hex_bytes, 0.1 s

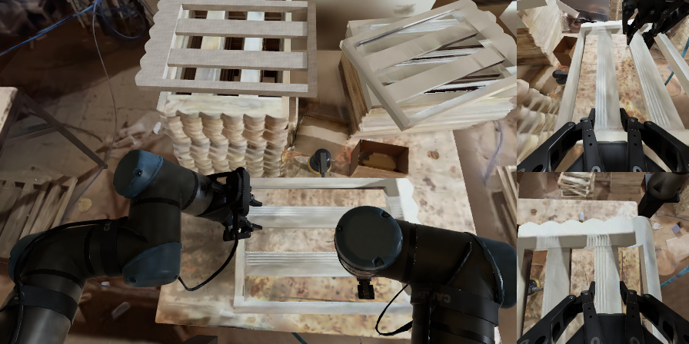R 204 649 74, 29 96 0, -1 0 -100, 50. L -19 649 179, 58 81 0, -1 0 -100, 50. Camera 829, -2 91 41, 100 2 0

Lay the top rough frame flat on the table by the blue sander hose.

7C38118227FE804810E127C18048117FB80080BE24
